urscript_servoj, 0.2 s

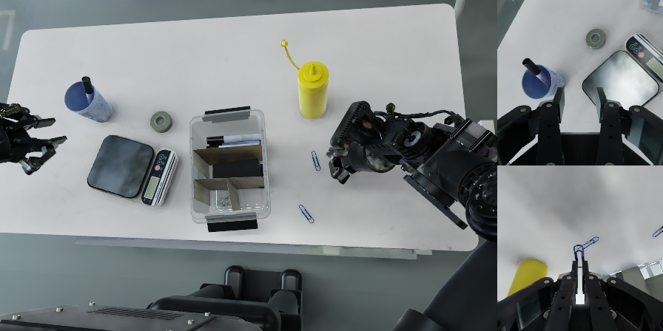R joints 77 -33 -43 66 -95 -6 24, 388 -235 77, 22 44 -87, -89 46 1, 7. L joints -103 72 38 -109 113 -23 -12, 375 310 237, 47 -22 -86, -78 -55 -29, 38. Camera 161 -193 851, 24 17 -95, 7 -98 -16
servoj([1.3380, -0.5801, -0.7562, 1.1505, -1.6531, -0.0988, 0.4265]) # right
rq_move(233) # right
servoj([-1.7951, 1.2627, 0.6624, -1.8957, 1.9732, -0.3953, -0.2042]) # left
rq_move(143) # left

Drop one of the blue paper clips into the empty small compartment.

servoj([1.5790, -0.6395, -0.7770, 1.4398, -1.6690, 0.0805, 0.3205]) # right
rq_move(255) # right
rq_move(142) # left
